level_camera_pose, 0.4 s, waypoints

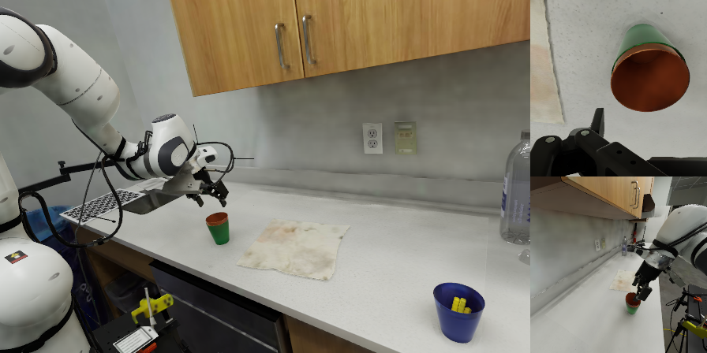R -245 373 900, 12 94 32, -93 0 37, 88. Camera 514, -6 32 95, 98 17 0
R439593475512594532407500537088

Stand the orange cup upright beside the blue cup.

R439605475512594532407500537088
